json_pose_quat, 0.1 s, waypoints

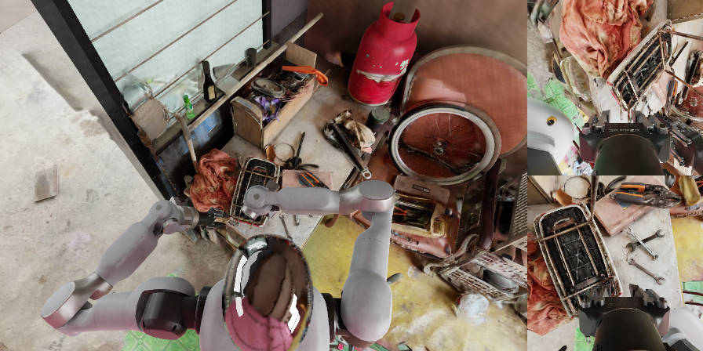R 427 10 147, 27 -10 -96, -57 -81 -8, 36. L 382 168 150, 30 -58 -76, 54 -55 63, 41. Camera -88 6 1323, 50 2 -86, 5 -100 1
{"right": {"position": [0.427, 0.010, 0.147], "rotation": [0.006, 0.941, -0.304, 0.147], "gripper": 0.036}, "left": {"position": [0.382, 0.168, 0.150], "rotation": [0.343, 0.879, 0.327, 0.044], "gripper": 0.041}}

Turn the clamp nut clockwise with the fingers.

{"right": {"position": [0.425, 0.012, 0.150], "rotation": [0.003, 0.943, -0.295, 0.150]}, "left": {"position": [0.380, 0.169, 0.157], "rotation": [0.344, 0.880, 0.322, 0.050], "gripper": 0.042}}
